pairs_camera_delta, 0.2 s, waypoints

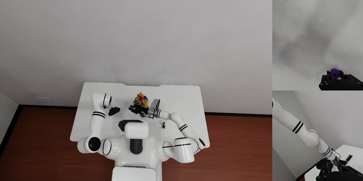R -38 126 1177, -93 -17 33, 37 -48 80, 23. L -253 143 1446, -16 22 96, -86 45 -24, 32. Camera 1373, -2 -50 -87

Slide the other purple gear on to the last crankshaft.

R: position x=+0 y=+0 z=+0 rotation rx=+0.1 ry=+0.1 rz=+0.0 grip=+1 | L: position x=+10 y=-4 z=-15 rotation rx=-1.6 ry=+1.7 rz=+2.4 grip=-32
